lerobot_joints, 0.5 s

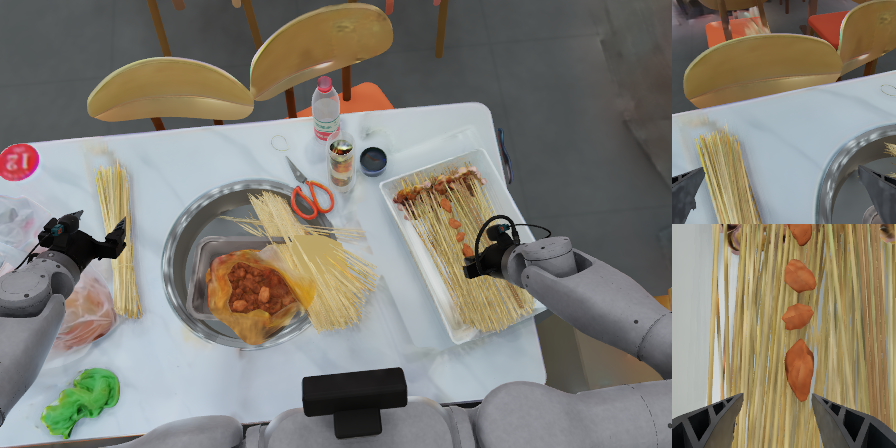R joints -18 -3 -19 -114 92 28 -9, 353 -286 101, 39 26 -88, 29 -94 -15, 36. L joints 76 11 -44 -100 -88 1 -10, 457 430 233, 79 -20 -58, -25 -97 -2, 82. Camera 9 17 1285, 35 -2 -94, -10 -100 -1
{"right_j1.pos": -18.1, "right_j2.pos": -2.9, "right_j3.pos": -18.6, "right_j4.pos": -114.0, "right_j5.pos": 92.1, "right_j6.pos": 27.9, "right_j7.pos": -8.6, "right_grip.pos": 43, "left_j1.pos": 76.4, "left_j2.pos": 11.1, "left_j3.pos": -43.9, "left_j4.pos": -100.3, "left_j5.pos": -88.2, "left_j6.pos": 1.3, "left_j7.pos": -9.7, "left_grip.pos": 100}

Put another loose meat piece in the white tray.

{"right_j1.pos": -17.4, "right_j2.pos": -10.0, "right_j3.pos": -17.7, "right_j4.pos": -121.3, "right_j5.pos": 96.9, "right_j6.pos": 30.0, "right_j7.pos": -19.7, "right_grip.pos": 45, "left_j1.pos": 76.4, "left_j2.pos": 11.1, "left_j3.pos": -43.9, "left_j4.pos": -100.3, "left_j5.pos": -88.2, "left_j6.pos": 1.3, "left_j7.pos": -9.7, "left_grip.pos": 100}
